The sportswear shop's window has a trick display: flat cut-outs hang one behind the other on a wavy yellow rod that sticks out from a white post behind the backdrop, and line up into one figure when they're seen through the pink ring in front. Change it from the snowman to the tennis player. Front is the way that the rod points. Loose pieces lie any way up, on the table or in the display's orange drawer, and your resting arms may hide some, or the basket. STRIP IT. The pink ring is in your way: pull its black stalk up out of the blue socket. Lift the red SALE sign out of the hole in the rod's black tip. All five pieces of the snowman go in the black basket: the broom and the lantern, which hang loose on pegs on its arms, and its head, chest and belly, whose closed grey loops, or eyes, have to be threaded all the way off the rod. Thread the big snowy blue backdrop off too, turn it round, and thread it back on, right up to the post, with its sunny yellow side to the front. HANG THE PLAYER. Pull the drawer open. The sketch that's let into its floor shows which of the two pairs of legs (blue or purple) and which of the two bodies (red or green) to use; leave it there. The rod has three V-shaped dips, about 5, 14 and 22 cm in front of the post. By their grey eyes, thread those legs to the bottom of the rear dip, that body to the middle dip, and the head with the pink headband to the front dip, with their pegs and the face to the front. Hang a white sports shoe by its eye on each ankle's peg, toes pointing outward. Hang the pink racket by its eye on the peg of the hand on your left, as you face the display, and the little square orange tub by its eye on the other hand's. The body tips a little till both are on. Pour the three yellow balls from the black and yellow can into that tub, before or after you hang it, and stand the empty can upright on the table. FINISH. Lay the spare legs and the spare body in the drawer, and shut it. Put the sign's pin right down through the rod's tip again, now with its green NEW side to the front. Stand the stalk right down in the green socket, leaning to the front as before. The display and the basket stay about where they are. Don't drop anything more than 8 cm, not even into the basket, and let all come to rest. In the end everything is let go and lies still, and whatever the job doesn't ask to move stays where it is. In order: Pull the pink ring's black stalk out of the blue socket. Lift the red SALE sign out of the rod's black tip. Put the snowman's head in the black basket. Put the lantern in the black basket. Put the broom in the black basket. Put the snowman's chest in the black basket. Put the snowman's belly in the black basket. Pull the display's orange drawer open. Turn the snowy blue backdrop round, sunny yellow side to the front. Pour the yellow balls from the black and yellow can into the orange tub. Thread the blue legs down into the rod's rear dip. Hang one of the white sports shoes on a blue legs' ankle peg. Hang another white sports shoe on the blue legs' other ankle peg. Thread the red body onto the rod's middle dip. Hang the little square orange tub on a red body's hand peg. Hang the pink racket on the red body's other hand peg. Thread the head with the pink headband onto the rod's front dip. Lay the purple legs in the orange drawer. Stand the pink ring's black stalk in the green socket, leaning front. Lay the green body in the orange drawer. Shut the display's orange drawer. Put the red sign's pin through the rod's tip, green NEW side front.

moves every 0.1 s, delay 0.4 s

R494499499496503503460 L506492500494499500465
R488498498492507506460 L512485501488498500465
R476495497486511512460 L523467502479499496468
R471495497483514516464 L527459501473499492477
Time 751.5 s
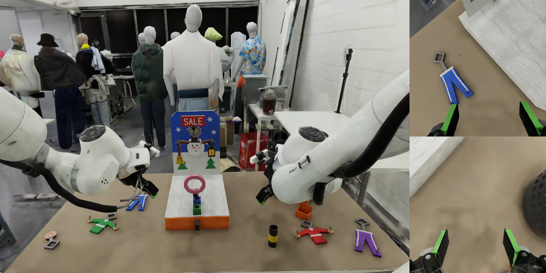C520 R553630445480586547578485561081e601518324 L445621446519582554584515447082e394518321

R468494495481514519473 L529455499469503487487
R469493495482514521482 L528455499470504484500
R469491493483513523491 L525455497472506479500
R469491493484513523500 L523455495474507477500
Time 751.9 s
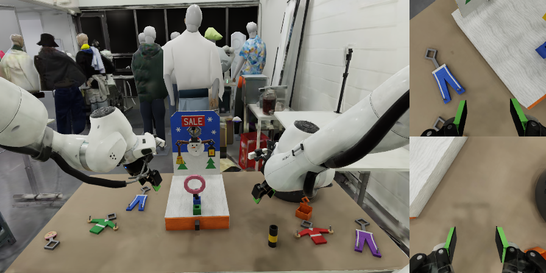C520 R547629443475589537586504551056e601518325 L451613446522591536585500448056e394518323

R471491492484512524500 L520455493475508476500
R471490493485512525500 L520455493476508476500
R472489493486512525500 L518453494477508476500
R472489492486512525500 L516452494478509475500
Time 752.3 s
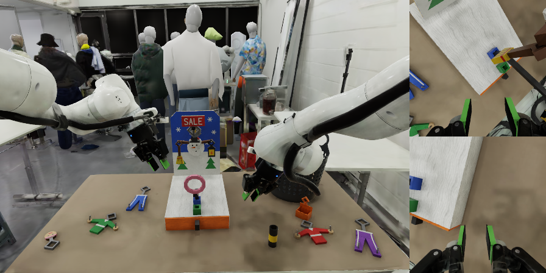C520 R534626440454586521588541526033e601518330 L462595444547588496577457452048e396519336

R471489492487512525500 L514453494478510475500
R473489493488512526500 L513453494478511475500
R473489492488512526500 L512455495480512477500
R473488492488513526500 L511457495481512479500
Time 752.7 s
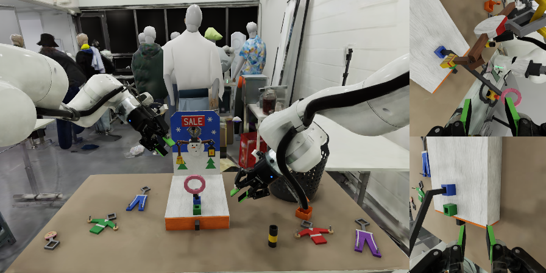C520 R522621436429569513570572497033e602518333 L470576441571559463549420467048e401523351

R475489493488513524500 L508468496486509485500
R476489493489512523500 L505478498491506489500
R483492496493508517500 L501489499496503495500
R489495497496506511500 L500495500
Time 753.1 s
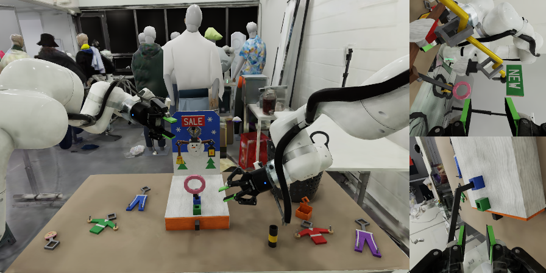C520 R511616432411542516536588470033e601518335 L475557438577517439513401489048e404530366

R495497499497503505500
R498498500
hold
hold
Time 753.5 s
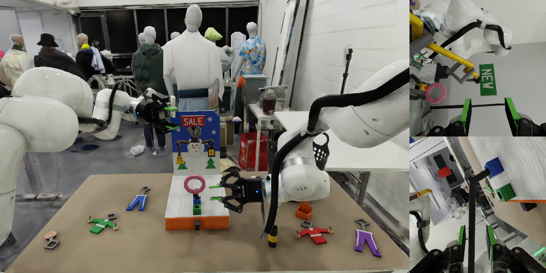C520 R502613430405520524507589454033e599518336 L477550437574499432499400500048e405534372

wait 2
R490500504501499501500 L508499492500501501500
R480502507501498502500 L516498485500502501500
R475505509 L519499481
R478506508 L516500484
R484501506 L510501488
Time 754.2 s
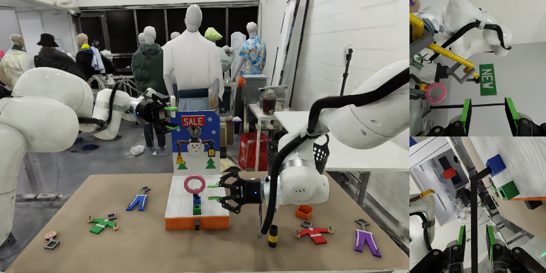C520 R501612430405516526502588452033e598518337 L477550437573499432500400501048e405534372

R485501505 L511501488
R491502503 L508501493
R496502501 L503501497
hold
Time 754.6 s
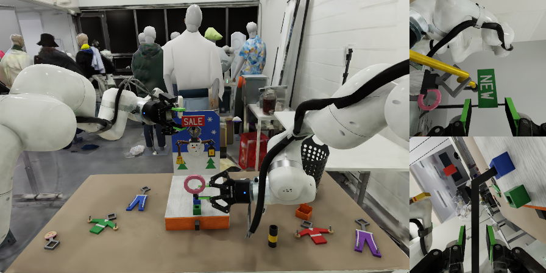C520 R492613432404515525501588452033e593520342 L483549430572500430500400501048e406531368

hold
hold
hold
R500500500500500501466 L500501500500500500460
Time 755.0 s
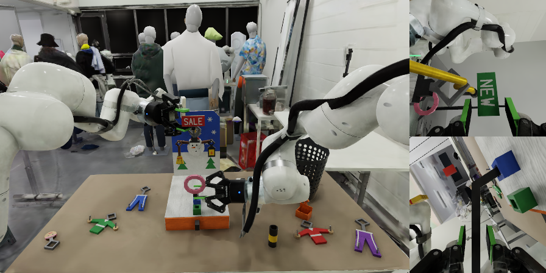C520 R489614433404515525501588452033e590520344 L486549428572500431500400501048e406530366

R500500500500500501466 L500501500500500500460
R500500501500499500469 L500501500500500500460
R500501501500500500478 L500500500500500500465
R500500501500500500487 L500500500500500500470
R500500501500500500487 L500500500500500500470
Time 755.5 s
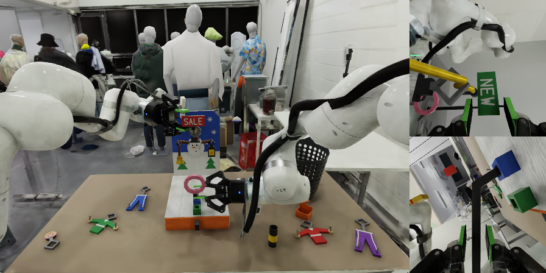C520 R489613433404514525501588453027e591520343 L486549428572500431500400501040e406530366

R500500501500500500487 L500500500500500500470
hold
R500493500 L500493500
R500486500 L500486500
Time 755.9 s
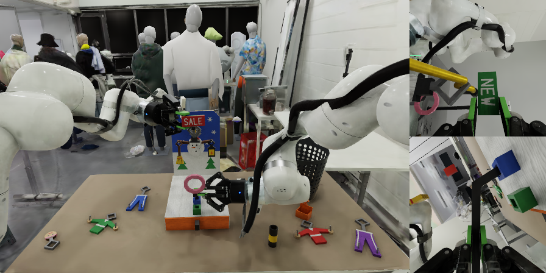C520 R489613433404514525501588453013e591520343 L486549428572500431500400501031e406530366

R501479499 L500479500
R501478498 L500478500
R508487500502498494490 L497482498500501499490
R514494502503496488490 L495484495502502498490
R526498510505494479490 L483493483509504495490
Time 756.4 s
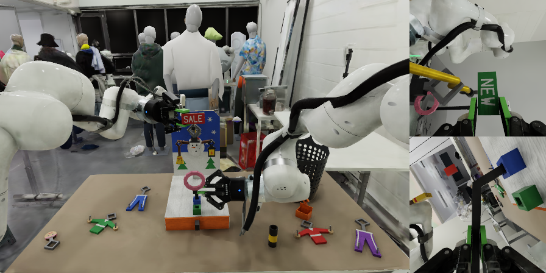C520 R489610433404514525501588453013e592520342 L486546428572500431500400500031e406530365

R533500513507492473490 L474499472515506492490
R536503518508492469490 L466519467522508490490
R534505519509493469490 L466532469526508488490
R533509523509494468490 L469549476528509488490
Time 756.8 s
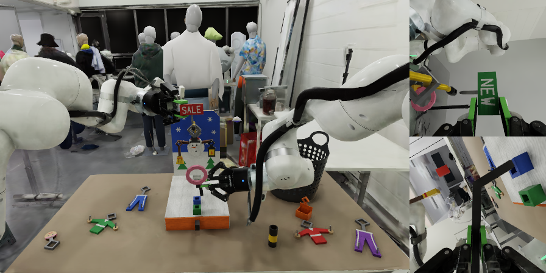C520 R494606435406525522513589457013e596518338 L484540426571501429498400496031e405529364

R532510526508494468490 L472555482528508488490
R530512533507493468490 L475562491527508489490
R529514537506493467490 L477563494526509489490
R527517542505493467490 L478563498524510490490
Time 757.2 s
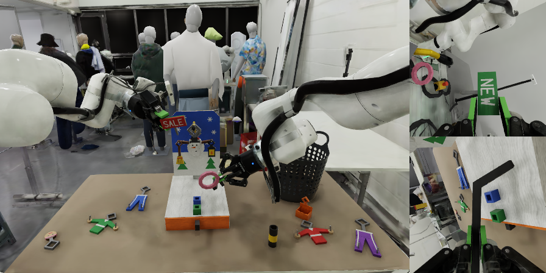C520 R508608443422560519554580473013e599518336 L472548414564516425481408465031e402525356

R526518546505493467490 L478563500523510491490
R526521552504492470490 L479562502522510492490
R526523555503492472490 L479563504522511492490
R527525555502492477490 L479562505521511492490
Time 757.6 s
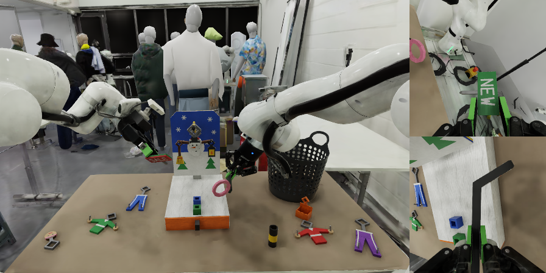C520 R521614457454586522587548489013e593520342 L461574410558535427461433437031e400523352

R527525554501492481490 L478562506520511492490
R526526548500492489490 L477561508519511493490
R526526544499493494490 L478561510519511493490
R515528525499496498490 L482556510517510494490
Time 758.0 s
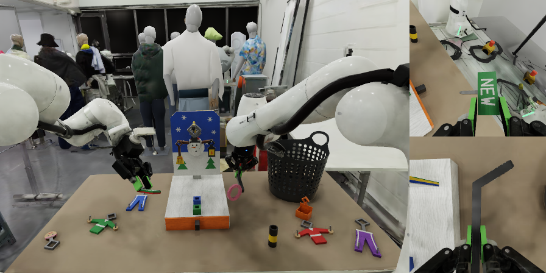C520 R531624479491597524600509503013e584527359 L452600412552552433443462427031e400523351

R504530511 L484552508515508495490
R495524500 L491543505508505498490
R498515500 L497537502503501499490
R500508500 L501526502
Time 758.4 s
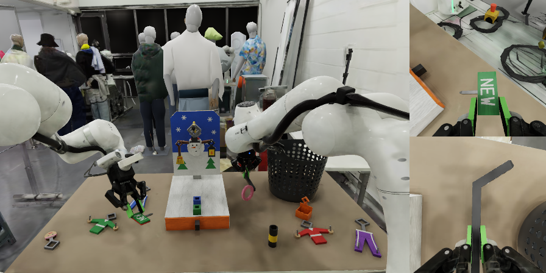C520 R543637498504597524599493513013e577538374 L443625415548565441429490430031e400523352

R499508499 L502517502
R499505499 L501509501
L501510501
L501507500
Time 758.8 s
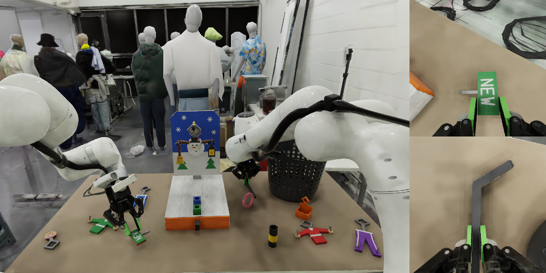C520 R543646499504597524599493514013e576542379 L439641416546570445425499434031e401525356

L501502501
hold
hold
hold
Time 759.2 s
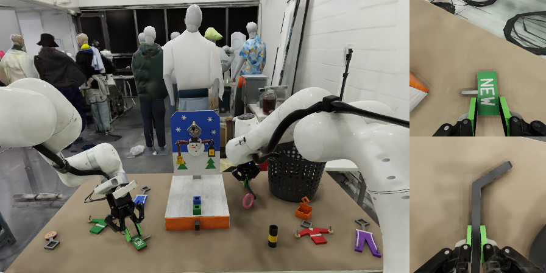C520 R543648499504597524599493514012e575542379 L439647416547570446425499434031e402526359

hold
hold
R500500501500500500521 L501500501500500500517
R500500501500500500521 L501500500500500500517
